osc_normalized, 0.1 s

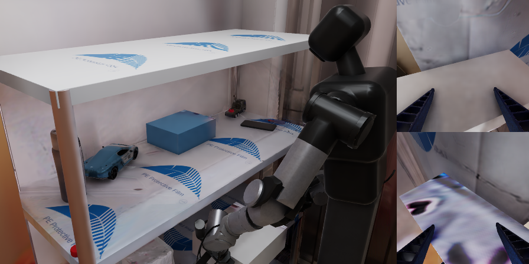R 307 -101 75, 70 39 -60, -67 8 -74, 93. L 347 208 80, 28 -40 -87, 93 -10 34, 92. Camera -204 1081 1027, 55 -75 -38, -81 -59 0

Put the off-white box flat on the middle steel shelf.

[0.002, -0.005, -0.024, -0.004, 0.005, 0.000, -0.79, 0.002, -0.010, -0.020, 0.002, 0.006, -0.003, -0.78]
